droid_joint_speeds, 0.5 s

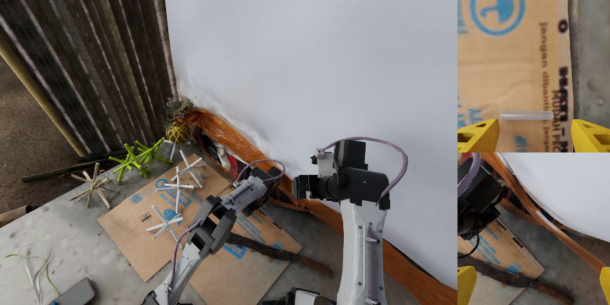R joints -13 77 99 -83 -5 -10, 278 -260 318, 49 -3 -87, -2 -100 2, 94. L joints -44 140 120 -68 -9 -83, 367 -104 27, 15 10 -98, 64 -77 2, 54. Camera -57 23 887, 64 -4 -77, -3 -100 3

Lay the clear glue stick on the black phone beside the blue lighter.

[0.00, 0.00, 0.00, 0.00, 0.00, 0.00, 0.00, 0.00, -0.02, -0.04, 0.03, -0.01, 0.01, 0.44]
